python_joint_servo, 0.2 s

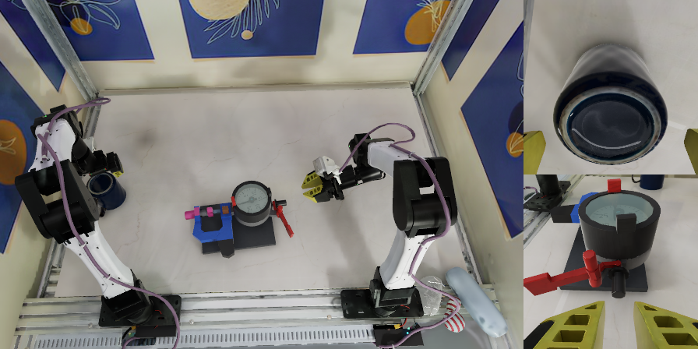R joints 4 105 62 -56 -69 -99, 275 -128 124, -13 93 -35, 99 13 -1, 17. L joints 23 111 91 -70 1 1, 339 447 100, -1 0 -100, 38 -92 0, 92. Camera -175 -7 977, 51 0 -86, -3 -100 -1
right.servo_j([0.072, 1.834, 1.079, -0.977, -1.206, -1.731])
right.gripper.move(0.017)
left.servo_j([0.399, 1.944, 1.593, -1.215, 0.010, 0.014])
left.gripper.move(0.092)

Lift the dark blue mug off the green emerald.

left.servo_j([0.398, 1.952, 1.539, -1.141, 0.005, 0.014])
left.gripper.move(0.093)
